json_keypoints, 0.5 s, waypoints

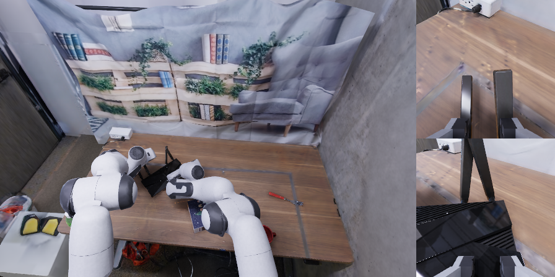R 720 146 42, 53 45 -72, 65 -76 0, 24. L 713 386 93, 42 27 -87, 58 -81 3, 28. Camera -40 -69 1144, 68 4 -73, 8 -100 1
{"right": {"points": [656.5, 91.4, 128.3, 705.6, 162.4, 42.2, 734.0, 129.3, 42.1]}, "left": {"points": [662.3, 353.6, 196.6, 726.7, 367.1, 93.4, 698.7, 405.8, 92.1]}}

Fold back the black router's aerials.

{"right": {"points": [655.9, 91.5, 122.7, 704.1, 162.9, 36.2, 733.6, 128.7, 36.2]}, "left": {"points": [676.7, 371.5, 161.7, 743.0, 381.3, 58.5, 710.9, 425.9, 56.7]}}
